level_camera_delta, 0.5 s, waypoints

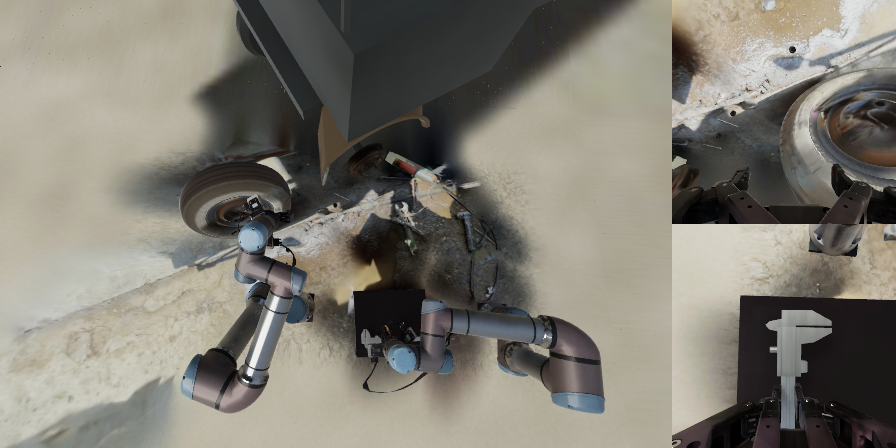R 199 1230 -200, 0 100 0, -5 0 100, 16. L -231 1064 293, 2 87 49, -100 1 2, 88. Camera 1480, 0 97 23, 100 0 0

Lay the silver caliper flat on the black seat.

R515502483500502501484
